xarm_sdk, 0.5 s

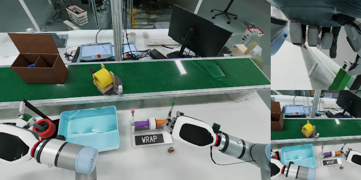R 372 -193 180, 36 35 -87, 49 72 49, 33, tips 29 88 192, 31 137 195, 32 113 125, 3 132 142, -23 143 118. L 335 467 268, 78 38 -50, -41 91 4, 43, tips -21 88 197, -24 145 202, -19 114 125, -3 124 104, 16 127 84. Camera 154 25 818, 56 -4 -83, 1 -100 6
right.set_servo_cartesian([371.9, -192.7, 180.0, 150.3, 5.4, 143.0])
right.set_gripper_position(290)
right.move_thumb(28.8, 87.6, 191.7)
right.move_index(30.9, 136.6, 194.6)
right.move_middle(32.4, 113.4, 124.6)
right.move_ring(2.7, 131.5, 142.4)
right.move_little(-22.7, 143.1, 118.5)
left.set_servo_cartesian([334.9, 466.7, 267.7, 175.5, 60.1, -159.4])
left.set_gripper_position(377)
left.move_thumb(-21.3, 88.3, 196.6)
left.move_index(-24.5, 145.4, 201.8)
left.move_middle(-18.6, 114.2, 124.5)
left.move_ring(-2.7, 123.7, 104.2)
left.move_little(16.3, 127.3, 83.8)

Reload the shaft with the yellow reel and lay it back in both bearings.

right.set_servo_cartesian([406.8, -178.5, 156.7, 135.4, -12.0, 122.3])
right.set_gripper_position(346)
right.move_thumb(28.7, 87.9, 191.5)
right.move_index(30.8, 136.4, 194.4)
right.move_middle(32.4, 113.4, 124.7)
left.set_servo_cartesian([335.0, 466.7, 267.9, 175.4, 60.1, -159.6])
left.set_gripper_position(414)
left.move_thumb(-21.3, 88.4, 196.6)
left.move_index(-24.2, 144.6, 201.4)
